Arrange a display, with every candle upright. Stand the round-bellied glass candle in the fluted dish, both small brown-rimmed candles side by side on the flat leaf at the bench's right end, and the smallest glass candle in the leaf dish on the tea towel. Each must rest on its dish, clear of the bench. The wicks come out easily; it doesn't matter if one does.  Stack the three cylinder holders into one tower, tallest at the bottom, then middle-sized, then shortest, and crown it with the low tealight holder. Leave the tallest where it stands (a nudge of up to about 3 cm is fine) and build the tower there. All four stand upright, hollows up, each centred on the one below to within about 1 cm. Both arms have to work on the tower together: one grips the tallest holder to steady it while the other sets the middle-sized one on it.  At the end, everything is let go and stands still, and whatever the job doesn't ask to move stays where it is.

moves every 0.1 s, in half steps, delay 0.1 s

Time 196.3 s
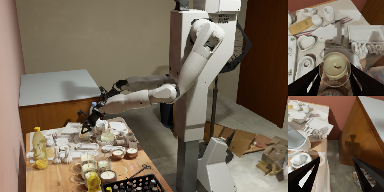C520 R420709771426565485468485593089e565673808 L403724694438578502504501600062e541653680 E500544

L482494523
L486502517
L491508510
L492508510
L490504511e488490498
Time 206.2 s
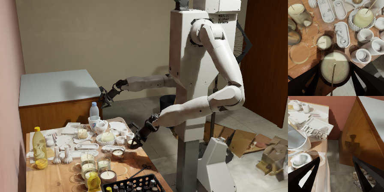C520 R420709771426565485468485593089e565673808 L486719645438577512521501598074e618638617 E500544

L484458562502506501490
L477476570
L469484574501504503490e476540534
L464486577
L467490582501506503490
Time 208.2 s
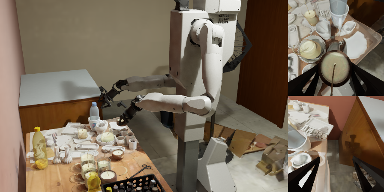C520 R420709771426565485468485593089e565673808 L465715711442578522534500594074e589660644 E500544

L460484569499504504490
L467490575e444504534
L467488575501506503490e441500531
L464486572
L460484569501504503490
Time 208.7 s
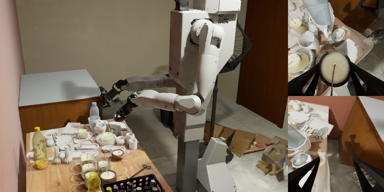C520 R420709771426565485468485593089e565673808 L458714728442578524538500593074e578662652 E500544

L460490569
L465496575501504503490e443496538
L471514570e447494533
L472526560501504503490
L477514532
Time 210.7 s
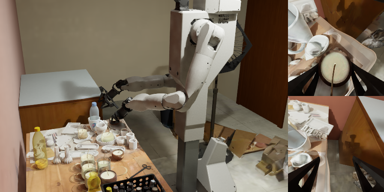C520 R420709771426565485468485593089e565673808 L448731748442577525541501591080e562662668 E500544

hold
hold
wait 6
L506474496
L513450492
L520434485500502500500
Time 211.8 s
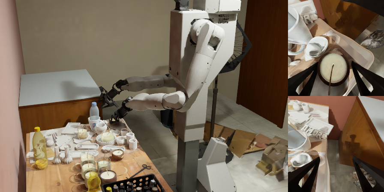C520 R420709771426565485468485593089e565673808 L448728749441576527541500591089e562662666 E500544

L521438469
L528462446496504499500
L530480434496508499500
L526496420496508499500
L522502413496506499500
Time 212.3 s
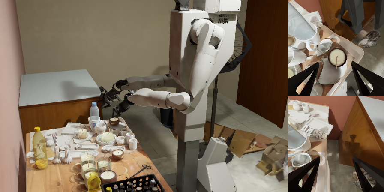C520 R420709771426565485468485593089e565673808 L453715741442576530545500589089e567659655 E500544

L519500416498508499500e512462418
L520498420498510499500e512458420
L515494416497508501500
L514494414497506501500
L514496418497508501500
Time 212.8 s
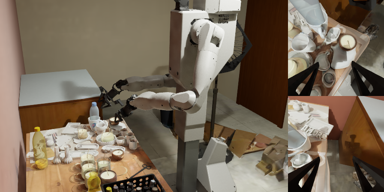C520 R420709771426565485468485593089e565673808 L460716724446577534552499585089e571652638 E500544

L515498416497508501500
L512498418497508501500
L514498418497508501500
L513496416496508501500
L510496417497508501500
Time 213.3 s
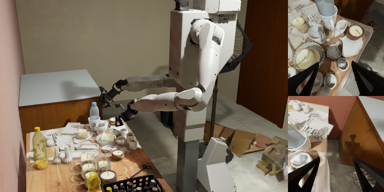C520 R420709771426565485468485593089e565673808 L463716706448577538558499581089e576643625 E500544

L509496416497508501500
L509496416497508501500
L509498415496506501500
L507498414496506501500
L505498413497508501500
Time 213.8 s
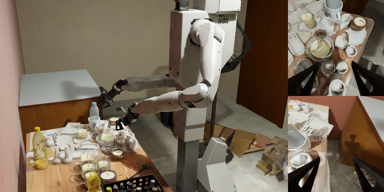C520 R420709771426565485468485593089e565673808 L467715690451576542565499576089e581635615 E500544

L505498415497508501500
L502498412497506501500
L503498415498506499500e517478480
L502498417498508499500e516480482
L502498418497508501500
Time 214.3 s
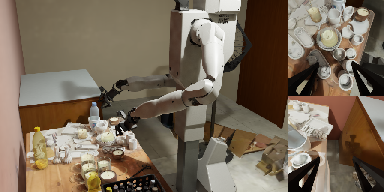C520 R420709771426565485468485593089e565673808 L468714672455576547571499570089e584628609 E500544

L502500418497508501500
L502500417496506499500
L497496415497506501500
L494494416497508501500
L496496417497508501500
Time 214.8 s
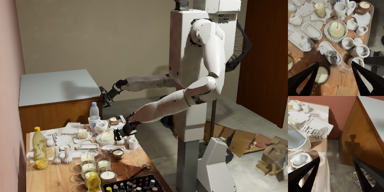C520 R420709771426565485468485593089e565673808 L469714654459576550576499564089e586623605 E500544

L497498419497506501500
L497496446
L499500453498502499500
L500500460498506499500
L498502455
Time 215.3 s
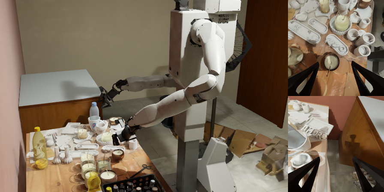C520 R420709771426565485468485593089e565673808 L469714640461576552580500561089e585621604 E500544

L495500465497502501500e499506504
L495506484e497512508
L495516496
L501524504
L503526505
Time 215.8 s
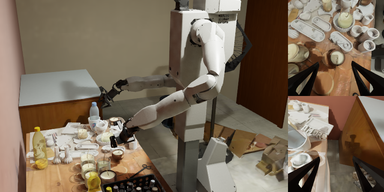C520 R420709771426565485468485593089e565673808 L467714634461576551581501559089e584621604 E500544

L499520502
L499518497
L499518497
L500514500
L502508501
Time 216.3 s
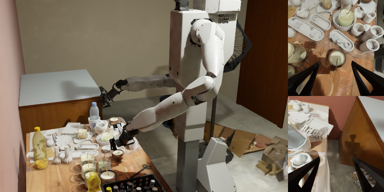C520 R420709771426565485468485593089e565673808 L466718634461576552581501559089e582623606 E500544

L504504501
L504504499
L503504497
L503504497
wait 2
L500522506
L496540511
L494552519
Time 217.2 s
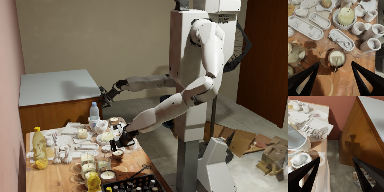C520 R420709771426565485468485593089e565673808 L466721634461577551581501559089e581625607 E500544

L496546526503502499500
L493534521
L492520510
L494516506
L496516505
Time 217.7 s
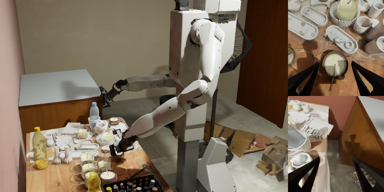C520 R420709771426565485468485593089e565673808 L465730639462576553581500558089e577630612 E500544

L499518504
L498516506
L497514509
L497514509
L496510505
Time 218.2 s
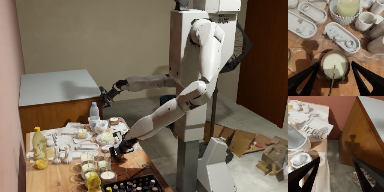C520 R420709771426565485468485593089e565673808 L465733639462576552581500559089e576631614 E500544

L497506503500500500460
L497502501500500500460
L499500502500500500460
L499500502500500500460
L498498499500500500460
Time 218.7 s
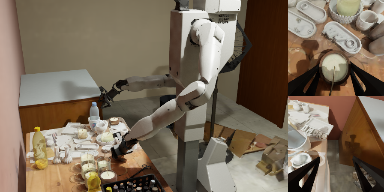C520 R420709771426565485468485593089e565673808 L465735639462576552581500559071e576632614 E500544

L500500500500500500460
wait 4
L498474499
L499448497
L496426501
L495418490
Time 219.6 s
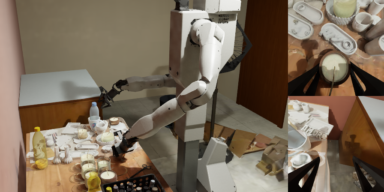C520 R420709771426565485468485593089e565673808 L467732642464577552582499557071e577631612 E500544

L489412496
L489412513499496502490
L496430539
L501446553501496503490
L503468566501496503490e521508501
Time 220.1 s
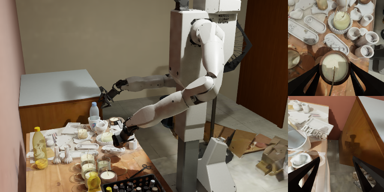C520 R420709771426565485468485593089e565673808 L467716644463578550580500560071e583624606 E500544

L505480573504494501490e518516508
L513498576502494501490
L518504580501496498490
L513500582503496499490
L507494582
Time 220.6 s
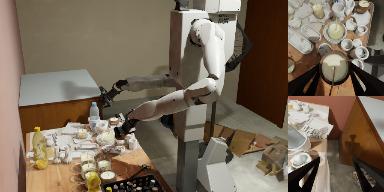C520 R420709771426565485468485593089e565673808 L468713661460578548577501564071e586627608 E500544

L500490578504496501490
L496488577504494501490
L495490578502494501490
L497490579502494501490e497536528
L496490583e498538533
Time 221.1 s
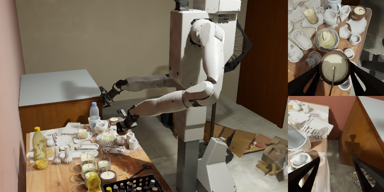C520 R420709771426565485468485593089e565673808 L469713678457578546574501567071e585632612 E500544

L498496583504496501490
L498498582502496501490
L494492582502494501490
L488490580
L486488580504496501490
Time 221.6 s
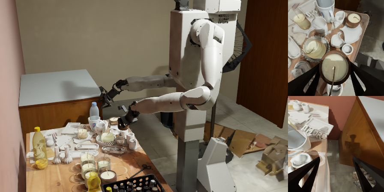C520 R420709771426565485468485593089e565673808 L469715696456578544571501571071e583641620 E500544

L486490580504494501490
L484488579503494503490
L484488581504496501490
L488492582503496499490
L482496580502494501490
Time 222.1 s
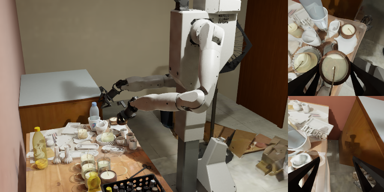C520 R420709771426565485468485593089e565673808 L465714713453578542567501574071e578649630 E500544

L481502578
L483520570504496501490
L487534559
L492522537
L494526519
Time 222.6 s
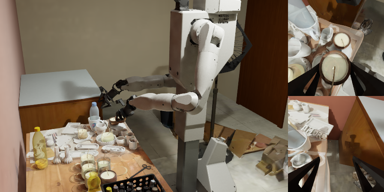C520 R420709771426565485468485593089e565673808 L462718729451577541565500576071e574655642 E500544

L495530515502498501490
L492536506
L494520506e487498506
L496512511e487496500
L496512507
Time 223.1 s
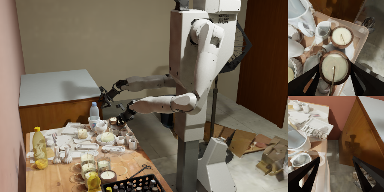C520 R420709771426565485468485593089e565673808 L463727731451578540564500577071e573657646 E500544

L488508498
L486502498
L489502501
L491504503
L493506502
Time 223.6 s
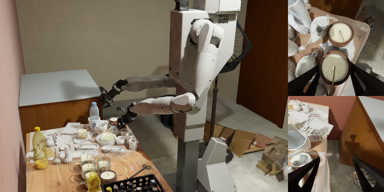C520 R420709771426565485468485593089e565673808 L462731732451577540563500577071e572658647 E500544

L494504500
L495502496500500500520
L497502495498500499520
L497502495498500499519
L497498497
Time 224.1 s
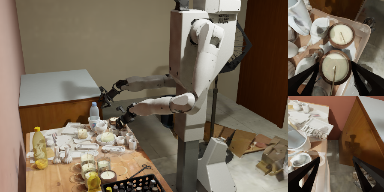C520 R420709771426565485468485593089e565673809 L461731732450577541563500577087e572658648 E500544

L496496499
L498496499
L498496499
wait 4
R526498498498486493500 L505484497
R549498497496474488500 L512466496
R565496500497466484500 L516452497
R567502501501466484500 L520454490502500501500
